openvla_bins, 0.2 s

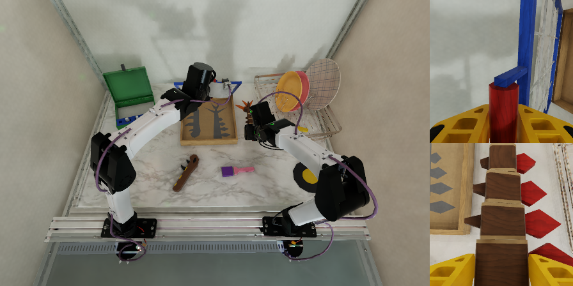R 168 -46 864, -4 -5 100, 100 -5 3, 41. L -26 -235 776, 22 -54 81, 1 83 55, 18. Camera 854, 2 -51 -86

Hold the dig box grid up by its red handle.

95 123 148 127 128 128 0 127 108 129 143 128 129 34
